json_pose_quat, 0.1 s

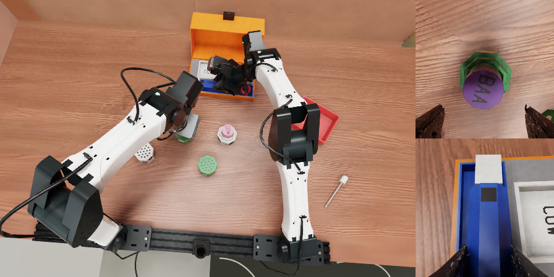R 514 -11 39, 6 69 -72, 100 -9 0, 32. L 324 85 106, 22 -3 -97, -24 -97 -2, 61. Camera 56 -8 814, 32 2 -95, 7 -100 1
{"right": {"position": [0.514, -0.011, 0.039], "rotation": [0.250, -0.685, -0.627, -0.275], "gripper": 0.032}, "left": {"position": [0.324, 0.085, 0.106], "rotation": [0.003, 0.986, -0.121, 0.112], "gripper": 0.061}}

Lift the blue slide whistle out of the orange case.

{"right": {"position": [0.520, -0.010, 0.096], "rotation": [0.224, -0.667, -0.636, -0.317], "gripper": 0.021}, "left": {"position": [0.324, 0.084, 0.106], "rotation": [0.004, 0.986, -0.121, 0.112], "gripper": 0.062}}
